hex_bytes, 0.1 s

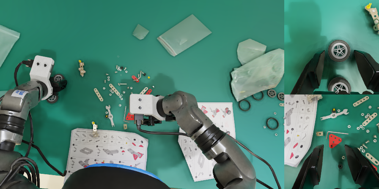R -12 682 142, -64 76 -1, -1 1 100, 35. L -266 711 255, 13 83 54, 98 -2 -21, 49. Camera 723, 0 96 28, 100 0 0

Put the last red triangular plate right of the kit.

80080080080080080092F8008008007F98017FC671
